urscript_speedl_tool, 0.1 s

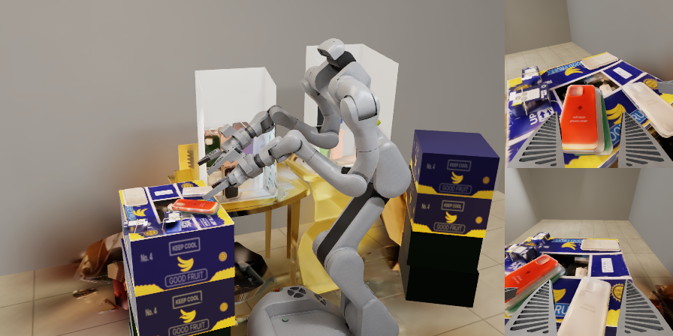R -208 698 1915, -78 53 -34, -40 1 92, 119. L -167 728 1718, -79 59 17, 22 0 98, 105. Base. Camera 815, 0 34 94, 100 0 0

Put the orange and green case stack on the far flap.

speedl(in_tool([0.000, 0.000, 0.000, 0.00, 0.00, 0.00]), a=5) # right
rq_move(2) # right
speedl(in_tool([0.000, 0.000, 0.000, 0.00, 0.00, 0.00]), a=5) # left
rq_move(30) # left
set_base([0.041, 0.028, -0.02])
